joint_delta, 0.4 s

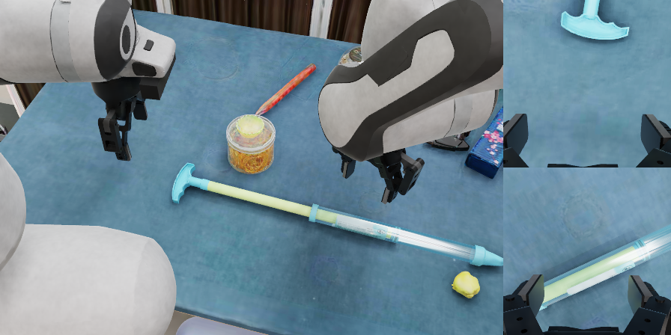R joints 18 7 14 -142 -5 147 16, 401 0 105, -1 -3 -100, -42 -91 3, 64. L joints 17 -7 3 -159 1 151 54, 363 383 113, 0 0 -100, -98 -18 0, 85. Camera -111 8 722, 60 21 -77, 33 -94 0

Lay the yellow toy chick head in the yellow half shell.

R458418479373560560309501 L500500500500500500500501
